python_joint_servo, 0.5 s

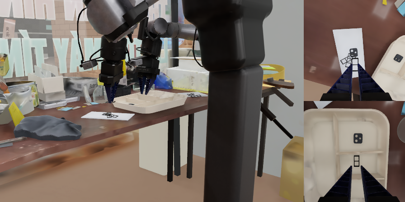R joints -56 -24 53 -91 -55 83 -113, 344 21 51, 0 29 -96, 100 -2 0, 23. L joints -16 60 -28 -127 47 84 15, 294 255 61, 22 -2 -98, 40 -91 11, 15. Camera -508 952 285, 64 -74 -21, -76 -65 0
right.servo_j([-0.983, -0.425, 0.924, -1.584, -0.967, 1.453, -1.966])
right.gripper.move(0.023)
left.servo_j([-0.278, 1.055, -0.481, -2.216, 0.821, 1.471, 0.261])
left.gripper.move(0.015)

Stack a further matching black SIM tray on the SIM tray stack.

right.servo_j([-0.971, -0.469, 0.907, -1.654, -0.976, 1.477, -1.927])
left.servo_j([-0.296, 1.054, -0.496, -2.223, 0.820, 1.475, 0.296])
left.gripper.move(0.009)
